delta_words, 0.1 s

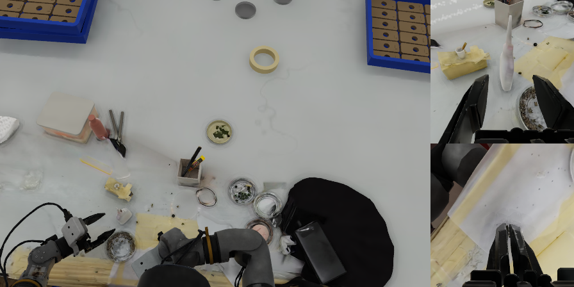R -116 1005 106, -21 96 -16, -57 2 82, 3. L -270 957 201, 72 37 58, 63 -1 -78, 48. Camera 1030, 2 91 42, 100 -2 0

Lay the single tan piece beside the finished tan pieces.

R left 1 tipaway 0 close 2 L right 0 tipaway 0 open 1
